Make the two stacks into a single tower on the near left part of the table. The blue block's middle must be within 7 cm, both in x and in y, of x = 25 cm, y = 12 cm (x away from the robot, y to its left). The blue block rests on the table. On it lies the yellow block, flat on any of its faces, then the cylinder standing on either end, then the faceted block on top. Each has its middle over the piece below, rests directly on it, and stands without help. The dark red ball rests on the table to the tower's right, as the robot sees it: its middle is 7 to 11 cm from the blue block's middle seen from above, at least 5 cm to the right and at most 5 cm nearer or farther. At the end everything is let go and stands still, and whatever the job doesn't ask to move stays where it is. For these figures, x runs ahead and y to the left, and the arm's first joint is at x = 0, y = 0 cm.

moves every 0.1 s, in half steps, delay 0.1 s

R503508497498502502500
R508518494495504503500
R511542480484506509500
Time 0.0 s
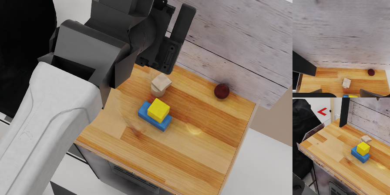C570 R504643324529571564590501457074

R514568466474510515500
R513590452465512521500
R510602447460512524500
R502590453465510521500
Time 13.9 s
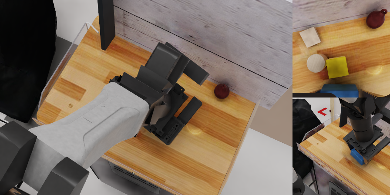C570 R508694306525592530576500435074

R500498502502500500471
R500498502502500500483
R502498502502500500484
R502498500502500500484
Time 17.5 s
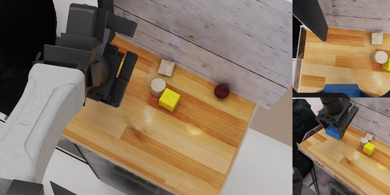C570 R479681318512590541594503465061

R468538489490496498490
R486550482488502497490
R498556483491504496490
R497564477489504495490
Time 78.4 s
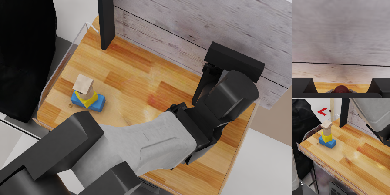C570 R540685321533556576591503458028

R508478500
R508480500
R508480500
R508480500
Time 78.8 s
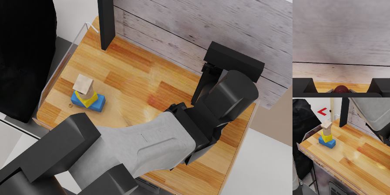C570 R540684321534556576591503458028

R508484500
R508490500
R506494499
R504496501
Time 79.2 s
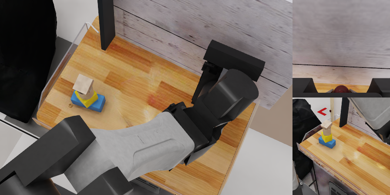C570 R540682321534555576591502458028

hold
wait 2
R484498496500494498490
R466496494500488498490
R437498490500478498490
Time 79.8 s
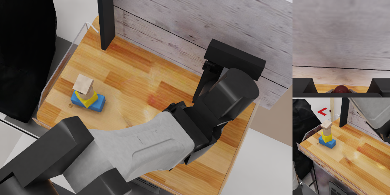C570 R541680322536553577591500458028

R408512481500468500490
R402528482497468503490
R396534480497466505490
R391530481497464503490
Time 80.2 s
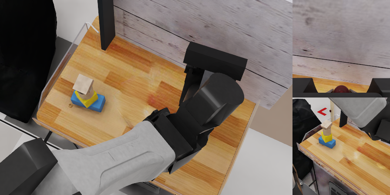C570 R531677320528550582595497469028

R392530479497464503490
R390530479497462503490
R390534477495462505490
R387536474494462507490
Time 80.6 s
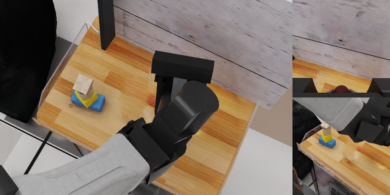C570 R517677318515550585599497484028

R390542471494464509490
R396546470491468510490
R404550470491472510490
R424546474491476510490
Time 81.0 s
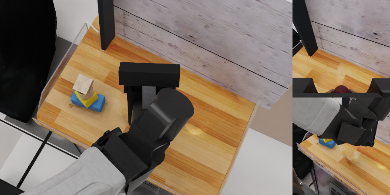C570 R503679315502552585600498499028

R442552476494482509490
R453558481494486507490
R457562482494488507490
R463554483492490508490
